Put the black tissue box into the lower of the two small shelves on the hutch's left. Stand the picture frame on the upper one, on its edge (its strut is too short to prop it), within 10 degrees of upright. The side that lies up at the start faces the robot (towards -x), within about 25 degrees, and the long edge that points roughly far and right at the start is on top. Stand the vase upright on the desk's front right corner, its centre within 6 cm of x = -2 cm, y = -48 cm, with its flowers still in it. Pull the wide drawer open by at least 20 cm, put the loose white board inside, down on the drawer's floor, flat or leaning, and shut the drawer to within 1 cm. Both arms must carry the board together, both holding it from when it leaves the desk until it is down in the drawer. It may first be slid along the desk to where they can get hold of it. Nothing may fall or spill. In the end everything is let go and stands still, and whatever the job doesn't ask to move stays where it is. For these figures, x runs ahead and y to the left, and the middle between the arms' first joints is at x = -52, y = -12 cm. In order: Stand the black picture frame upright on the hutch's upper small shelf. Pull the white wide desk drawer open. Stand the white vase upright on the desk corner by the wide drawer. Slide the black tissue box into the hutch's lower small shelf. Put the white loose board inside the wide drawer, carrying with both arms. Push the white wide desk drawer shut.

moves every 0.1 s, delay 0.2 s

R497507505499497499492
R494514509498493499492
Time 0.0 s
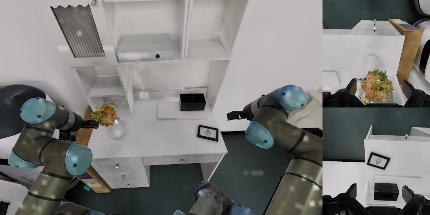C547 R592647363497588548400500495088 L409650355497589546400499495087

R489528519497486498492
R486537525496481497500
R481549534495475496500
R479554537494473495500
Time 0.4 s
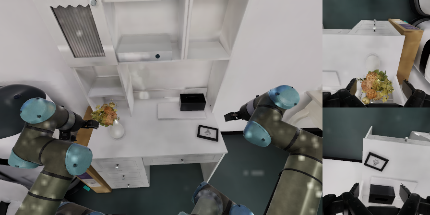C547 R588656369492589544402502480079 L409650355497589546400499495087

R477558539493471495500
R477558539493471495500
R477558539493471495500
R478557539494472495500
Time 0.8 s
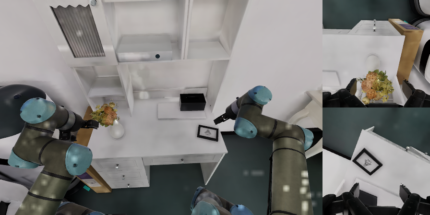C547 R579676383484593532416504446079 L409650355497589546400499495087

R478557539494472495500
R478556539494472495500
R479556538494473495500
R480557537494474495500
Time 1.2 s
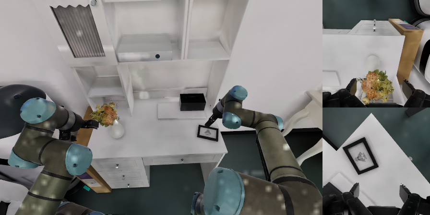C547 R571697397481596518441504420079 L409650355497589546400499495087

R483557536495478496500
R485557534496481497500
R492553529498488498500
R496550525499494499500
